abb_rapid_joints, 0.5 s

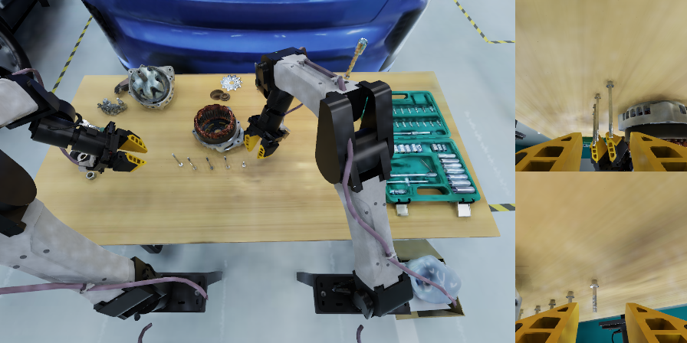R joints 23 144 123 -86 -30 64, 356 14 45, -42 37 -83, -70 -71 4, 30. L joints 31 115 84 -77 35 -62, 313 311 89, 8 -62 -78, 99 15 -1, 31. Camera 59 5 557, 41 0 -91, 1 -100 0
T_ROB_R: MoveAbsJ [23.0,143.5,123.2,-85.8,-29.8,64.1], vmax, fine, tool0;
T_ROB_R: g_MoveTo 30.0;
T_ROB_L: MoveAbsJ [31.4,115.2,83.9,-76.9,35.0,-61.5], vmax, fine, tool0;
T_ROB_L: g_MoveTo 31.3;

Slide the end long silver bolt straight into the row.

T_ROB_R: MoveAbsJ [20.0,142.4,125.1,-87.8,-28.8,62.8], vmax, fine, tool0;
T_ROB_R: g_MoveTo 31.0;
